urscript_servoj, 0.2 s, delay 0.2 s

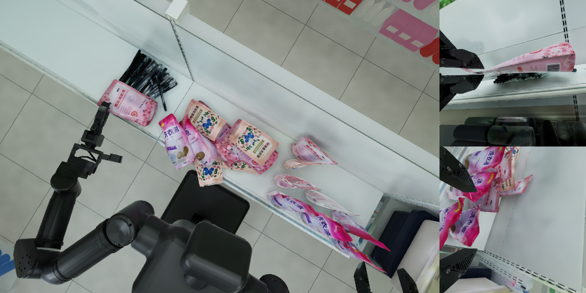R joints 52 -48 -116 -137 -76 80 48, 267 -444 264, 77 29 -57, 37 -93 3, 103. L joints 76 25 53 -117 -43 -11 24, 235 596 49, 97 23 -7, -12 19 -98, 11. Camera 265 93 989, 7 4 -100, 51 -86 0
servoj([0.9029, -0.8424, -2.0207, -2.3958, -1.3265, 1.3981, 0.8360]) # right
rq_move(0) # right
servoj([1.3242, 0.4280, 0.9300, -2.0488, -0.7500, -0.1961, 0.4261]) # left
rq_move(227) # left

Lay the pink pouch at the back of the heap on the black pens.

servoj([1.4371, 0.4683, 1.0660, -2.1352, -0.6118, -0.2083, 0.1530]) # left
rq_move(148) # left
